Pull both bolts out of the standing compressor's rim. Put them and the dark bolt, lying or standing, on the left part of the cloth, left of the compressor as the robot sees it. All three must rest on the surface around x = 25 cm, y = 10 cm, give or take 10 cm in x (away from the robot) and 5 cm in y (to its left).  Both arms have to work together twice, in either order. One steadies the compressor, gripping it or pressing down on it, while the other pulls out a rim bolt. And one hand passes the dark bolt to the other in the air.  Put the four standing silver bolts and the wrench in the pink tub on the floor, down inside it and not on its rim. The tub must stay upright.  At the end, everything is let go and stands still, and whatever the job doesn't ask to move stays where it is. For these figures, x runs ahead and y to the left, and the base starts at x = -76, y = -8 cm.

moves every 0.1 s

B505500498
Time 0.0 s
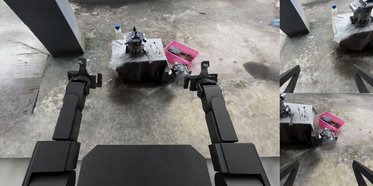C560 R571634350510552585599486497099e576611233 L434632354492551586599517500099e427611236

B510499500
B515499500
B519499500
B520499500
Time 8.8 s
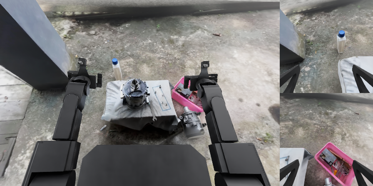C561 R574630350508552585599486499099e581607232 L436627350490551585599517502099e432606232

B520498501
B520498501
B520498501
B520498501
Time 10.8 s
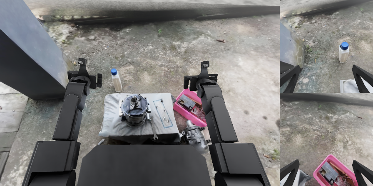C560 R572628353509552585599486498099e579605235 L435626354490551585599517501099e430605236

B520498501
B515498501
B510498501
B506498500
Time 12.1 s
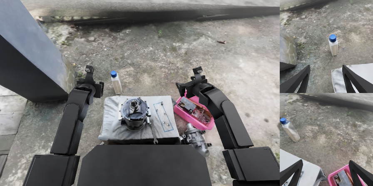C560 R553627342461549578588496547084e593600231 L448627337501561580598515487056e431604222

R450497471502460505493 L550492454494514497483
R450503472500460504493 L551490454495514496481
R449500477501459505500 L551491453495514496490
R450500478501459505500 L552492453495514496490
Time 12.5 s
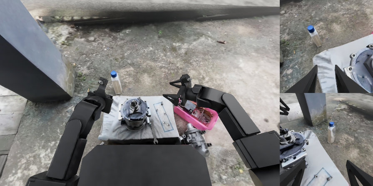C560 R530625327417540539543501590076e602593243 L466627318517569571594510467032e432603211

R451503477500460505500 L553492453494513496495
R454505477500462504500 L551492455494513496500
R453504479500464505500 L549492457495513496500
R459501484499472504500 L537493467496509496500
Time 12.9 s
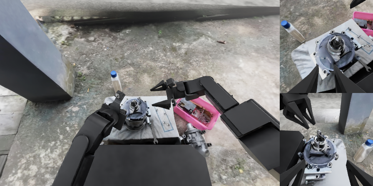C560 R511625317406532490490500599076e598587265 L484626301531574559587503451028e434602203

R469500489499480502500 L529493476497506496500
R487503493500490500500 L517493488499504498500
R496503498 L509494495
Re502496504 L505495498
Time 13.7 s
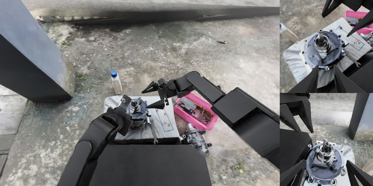C560 R505626314407530478477501597076e594583275 L489625297534575557585501447028e436602201

R502499501 L503498499
R500499500 L502498500
hold
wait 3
R491504498
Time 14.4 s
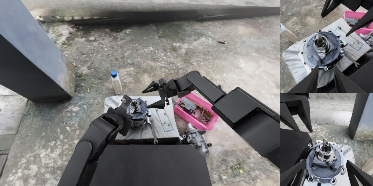C560 R505626315407530478477500597076e593583275 L490625297535575556585500447028e436602201

R483508496
R473512492 L500510500
R465515488 L501520500
R469515487 L499536497
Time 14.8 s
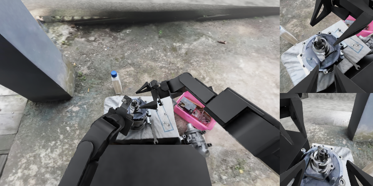C560 R496628314407531479477498597076e588585276 L491627298537572559585500447028e436602201

R478515487 L498545495497500502500
R490512490 L496539495497499502500
R495507493 L496530495496500502500
R497505494 L496517497498500502500
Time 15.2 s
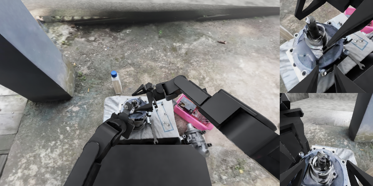C560 R493630313407531479477499597076e585586276 L491638296537573557585499447028e436602200

R496505494 L496510499
R497505493499500500460 L496506499
R496505493499500500460 L496506499
R496503495499500501460 L496506499
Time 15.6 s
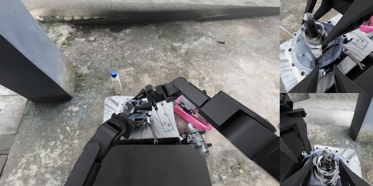C560 R493632311407530478477501597048e585587275 L491639296537573557585499447028e436602200

R496499501500500500460e499498503 L496506499
R497500501500500500460 L497504499
R498501500500500500460 L498502499
L498501500
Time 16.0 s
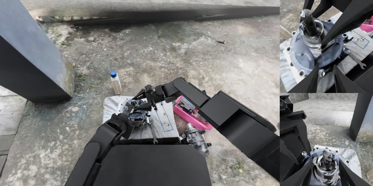C560 R493632311407530478477501597048e585587276 L491640296536574557585499447028e436602200

L498501499
R499503500 L499501500
R499505500
R499507500
R499508500
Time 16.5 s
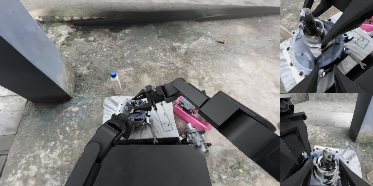C560 R493632311407528478477501597048e585587276 L491640296536574557585500447028e436602200

R499508500 L499500500500500500472
R499508501 L499500500500500500472
R499508501 L503500498499501500487
R499508500 L504500498499501500491
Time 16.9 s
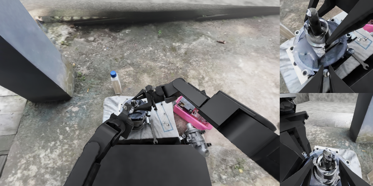C560 R493632311407528478477501597048e585587276 L489640297534574558586501448010e436602200

R499508501 L504499498499501499491
R499508501 L504500498499501499491
R499508501 L504498499
R499508501 L504496499
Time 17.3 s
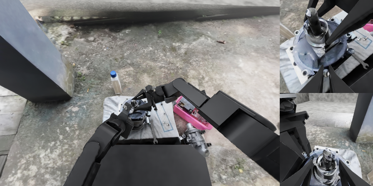C560 R493632311407528477477501597048e585586276 L489640297534575557585501448010e436602201

R499508501 L504492500
R499508501 L505488501
R499508501 L506484501
R499508501 L506481502
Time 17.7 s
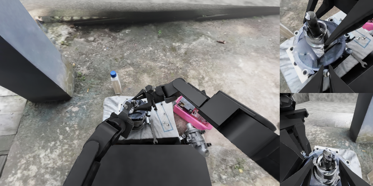C560 R492632311407528477477501597048e585587276 L489639297534577555585501447010e436602201

R499508501 L505479503
R499508501 L506476503503500497491
R500508502501501497490 L507476504504500497491
R501508503501501497490 L504484505504499498491
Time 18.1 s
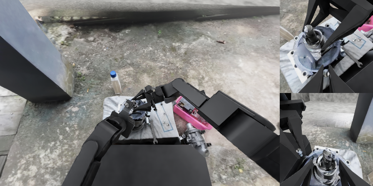C560 R492632310407527477476501597048e584587276 L491634296536576555584500446010e436602201

R501507503501501497490 L499493505502498499491
R501507503501501497490 L499494504
R501507503 L499494505502498499491
R501507503501501497490 L499494505
R501507503501501497490 L498495504
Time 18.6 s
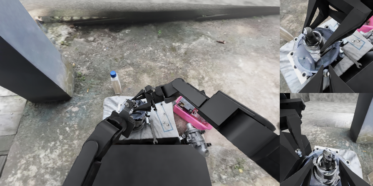C560 R492632310407527477476501597048e584587276 L492633296536575555584499446010e436602201

R501507503 L497496503
R501507503501501497490 L498497502
R501507503501501497490 L498498502
R501507503501501497490 L498499501
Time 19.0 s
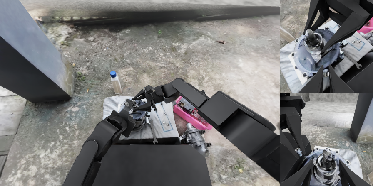C560 R492632310407527477476501597048e584587276 L491633297536575556584500446010e437603201

R501507503501501497490 L498500501
R501507503501501497490
R501507503
R501507503501501497490
R501507503501501497490 L488500506
R502507504501501497490 L476501512
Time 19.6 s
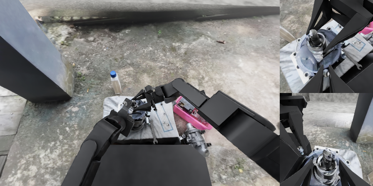C560 R492632310407527477476501597048e584587276 L490632298537574556585498447010e435602202

R502507504501501497523 L457504521
R501507503501501497523 L444506529
R510500504500501498520 L444519532500499504491
R516487503 L452530531499500503491
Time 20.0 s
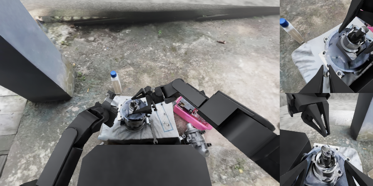C560 R493634310408531477476502597068e585587276 L473635308537573558585499447010e424600209

R528486510501504498495 L467546528497500502491
R536484516502508497495 L472556529498499503491
R535495517502517493481 L483561524497500502491
R531509513501524489484 L490561520495500502491
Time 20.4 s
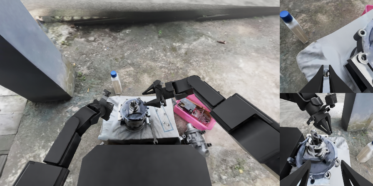C560 R506633318409542495496502600051e593588268 L464653320536572559585501448010e422600220

R527514507498529487482 L496554511495500502491
R526511509496533485490 L501546506496501501491
R524502510497534486490 L503535499497501500491
R520496509496533487495 L501525498497501501491
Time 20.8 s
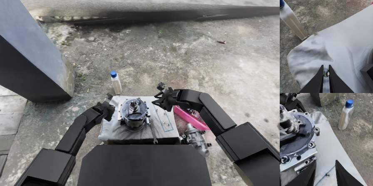C560 R520643323433567532546504589034e593597247 L463668322535574558586500448010e423601227

R513495507494532490494 L501513499
R512498509493532491500 L503505501
R512508508489533493500 L503501502
R511514506486534495500 L503501502
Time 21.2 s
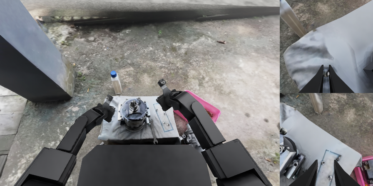C560 R527647327466582545584504554029e580604236 L463670322535575557585500448010e424601228

R511520506484534495500 L503501502
R512525505483534496500 L502500501
R513528505483533496500
R513524510485531496500
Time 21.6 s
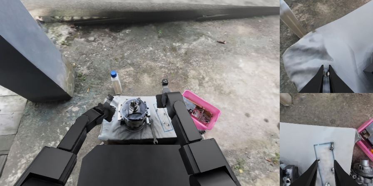C560 R533658327495594533600503506029e562607237 L463670322535575557585500447010e424601229

R509516511489522497500e483496529
R506513507491515498500e495495525
R508508503496506497500 L500500500500500500521
R504503502 L500500500500500500521
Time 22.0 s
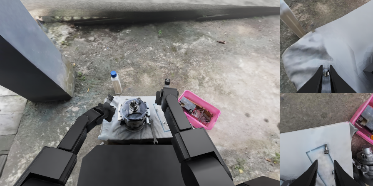C560 R534662329503597523599500486029e557605244 L463670322535575557585500447020e424601229

R503499502 L500500500500500500516
R502499502
R502499502
R502499502
R502499502
R502499502
R502498502
R502498502
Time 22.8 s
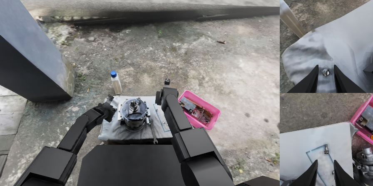C560 R534662329503597523599500487029e557605245 L463670322535575557585500447029e424601229

R502499501
hold
hold
hold
L500493500
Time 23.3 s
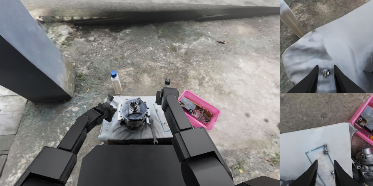C560 R535662329503597523599500486029e557605245 L463671322535575556585500447029e424601229

L500486500
L500471498
L499463494
L495455485
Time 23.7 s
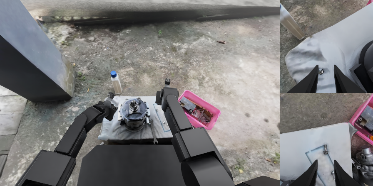C560 R535662329503597523599500486029e557605245 L466661320536576555585499447029e423601224

L491449481
L491444478503499500500
L495443476
L507450475502500502500
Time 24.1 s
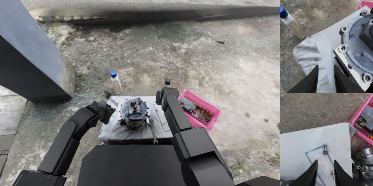C560 R535662329503597523599500486029e557605245 L467643310535577554585498447029e422600213

L516459475500500503500
L533470476499500502500
L550478473497501502500
L559483474495502501500
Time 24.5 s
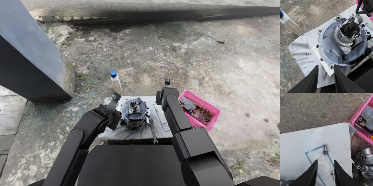C560 R535662329503597523599500486029e557605245 L479635301529582549585501448029e430602207

L558483481496501500500
L553484490497500500500
L551484495498501499500
L538486501
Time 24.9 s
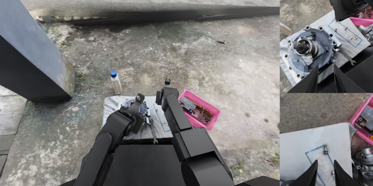C560 R535662329503597523599500487029e557605245 L500630297528585545585500447029e446606209

L527489505500500500500
L511496502
L506499500e497500505
L498502499e492500503
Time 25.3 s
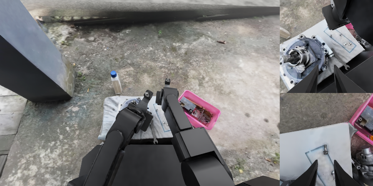C560 R535662329503597523599500487029e557605245 L506627298528585545585500448029e452607211

L496502499
L494503499
L494503498
L495503499
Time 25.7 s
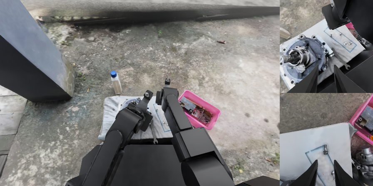C560 R535662329503597523599500487029e557605245 L505628298528585545585500447029e450607212

L497501499
hold
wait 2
L499509499
L499516499
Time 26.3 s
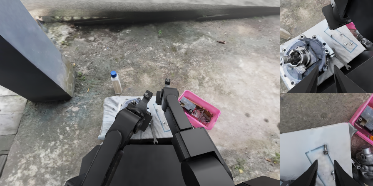C560 R535662329503597523599500487029e557605245 L505629299528584546585500447029e449607212

L497527497
L496531495e488498498
L496528495e489498500
L499521495
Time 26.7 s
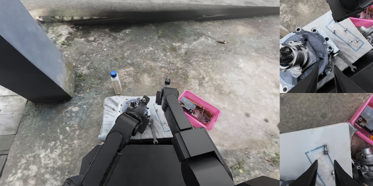C560 R535662329503597523599500487029e557605245 L503639298527585545585501448029e446606212

L503509497
L503503498
L503500498
L503500498
L503500498
L503500498
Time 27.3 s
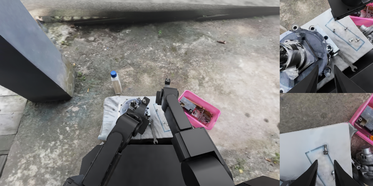C560 R535662329503597523599500487029e557605245 L503640298527585545585501447029e446606212

L502500499500501499471
L502500499500500499471
L500501499500500500486
L500501499500500500491
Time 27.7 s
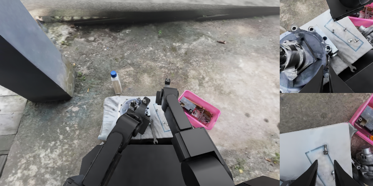C560 R535662329503597523599500487029e557605245 L504640298528585545585500448010e446606212

L500501499500500500491
L500501499500500500491
L500499500
L500497500
L501493501
L502489502
L502484503
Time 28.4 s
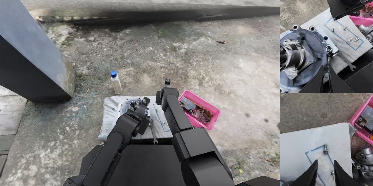C560 R535662329503597523599500487029e557605245 L503640297527586544585500448010e446606212

L503479504e498500508
L504477506e497500509
L504479506503502499491
L500485507
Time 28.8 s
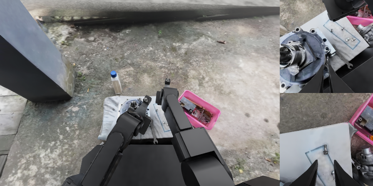C560 R535662329503597523599500487029e557605245 L504636297527586543585500447010e445606213

L500488507
L500491506
L500491506
L500491506
L500491506
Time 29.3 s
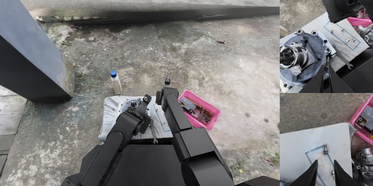C560 R535662329503597523599500487029e557605245 L504634298527586544585500447010e445606214

L500493504
L500496502
hold
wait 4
L487499499
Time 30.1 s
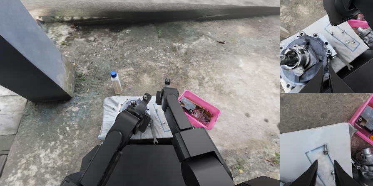C560 R535662329503597523599500487029e557605245 L504633298529585544584499447009e443606214

L473498498
L450499498500497501491
L439500496500496501491
L434506493500495502491
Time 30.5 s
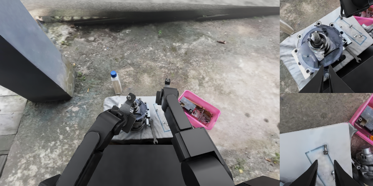C560 R535662329503597523599500487029e557605245 L487632297529585545585499447009e431603211

L434509493500494502491
L444520498499493502491
L452529504499493502491
L466547511497492501491
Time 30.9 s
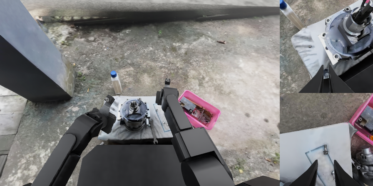C560 R535662329503597523599500487029e557605245 L469638299526583549588500453009e420598207

L470560515496492502491
L477563517496492502491
L481559518497493502491
L490552509497494500491
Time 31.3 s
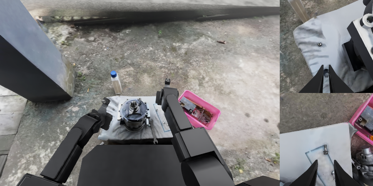C560 R535662329503597523599500487029e557605245 L460658307521583551592501460009e420599212

L494547503496496501491
L498536497496498500491
L502526496497499500491
L505515495
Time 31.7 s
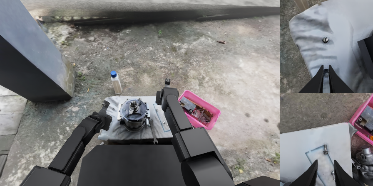C560 R535662329503597523599500487029e557605245 L458669307519585550593501463009e422600216

L507509496
L506504498
L505504498
L505504498499499499521
